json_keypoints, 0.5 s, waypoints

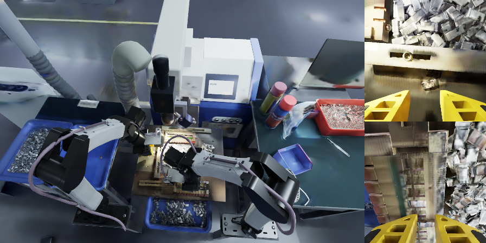R 139 -57 71, 0 -5 -100, 100 -2 0, 15. L 280 133 79, 6 -40 -91, -99 -10 -2, 27. Camera -85 -30 872, 55 3 -84, 7 -100 1
{"right": {"points": [138.5, -51.6, 190.7, 120.9, -57.0, 70.8, 156.3, -57.8, 70.9]}, "left": {"points": [272.4, 181.1, 188.5, 256.4, 130.4, 78.4, 303.4, 135.3, 79.5]}}

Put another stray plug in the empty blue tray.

{"right": {"points": [133.3, -49.9, 208.2, 119.2, -49.0, 88.1, 149.7, -48.9, 88.4]}, "left": {"points": [273.1, 178.6, 177.3, 255.4, 127.8, 67.5, 302.6, 132.6, 67.9]}}
